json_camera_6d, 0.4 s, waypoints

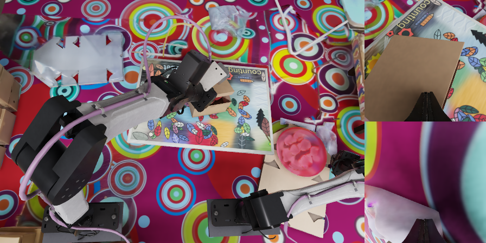R 643 148 990, 12 -24 96, -30 92 26, 0. L 81 -93 710, 53 -12 84, 59 76 -27, 0. Camera 944, 7 -37 -93
{"right": {"position": [0.643, 0.148, 0.990], "rotation": [0.947, 0.319, -0.036, -0.299, 0.918, 0.262], "gripper": 0.000}, "left": {"position": [0.081, -0.093, 0.710], "rotation": [0.605, -0.642, -0.470, 0.595, 0.758, -0.269], "gripper": 0.000}}

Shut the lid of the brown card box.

{"right": {"position": [0.647, 0.136, 0.994], "rotation": [0.948, 0.316, -0.036, -0.296, 0.918, 0.265], "gripper": 0.000}, "left": {"position": [0.079, -0.076, 0.742], "rotation": [0.632, -0.677, -0.377, 0.638, 0.731, -0.242], "gripper": 0.000}}
